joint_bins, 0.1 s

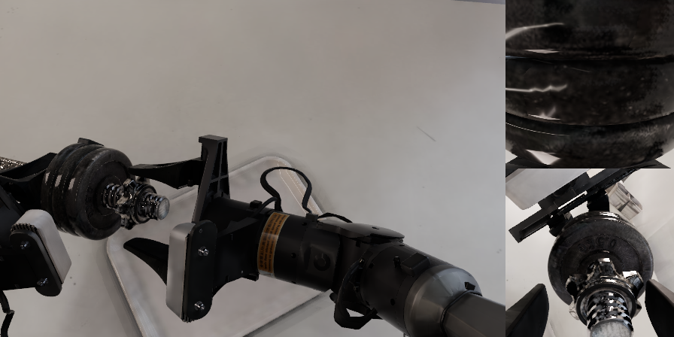R joints 32 109 -57 -53 -46 -11, 298 113 169, 24 94 -25, 76 -2 65, 68. L joints -5 85 -14 22 -51 62, 339 220 140, 89 -32 -32, -38 -14 -91, 23. Camera 92 -18 647, 48 5 -88, 11 -99 0

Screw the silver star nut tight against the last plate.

128 128 128 128 129 85 174 128 128 128 128 128 128 0
